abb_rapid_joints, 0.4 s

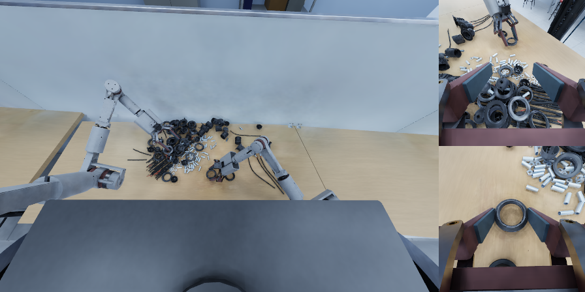R joints 116 -86 -124 -91 49 91 -55, 356 33 20, -7 57 -82, 99 12 0, 54. L joints -115 -79 104 -93 -74 118 81, 473 223 137, -41 -65 -64, -84 54 0, 67. Torso joints 553. Base. Head 0 60. Camera 117 -2 744, 50 -1 -87, 0 -100 1
T_ROB_R: MoveAbsJ [116.4,-85.5,-123.8,-91.3,49.3,91.1,-54.7], vmax, fine, tool0;
T_ROB_R: g_MoveTo 54.4;
T_ROB_L: MoveAbsJ [-115.1,-78.8,103.7,-92.5,-73.5,118.1,80.8], vmax, fine, tool0;
T_ROB_L: g_MoveTo 67.1;
Set_torso [553.5];
Set_base [0.0,0.0,0.0];
Set_head [0.0,60.0];

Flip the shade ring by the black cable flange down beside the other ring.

T_ROB_R: MoveAbsJ [116.3,-85.5,-123.9,-91.2,49.2,91.1,-54.8], vmax, fine, tool0;
T_ROB_R: g_MoveTo 18.9;
T_ROB_L: g_MoveTo 68.2;
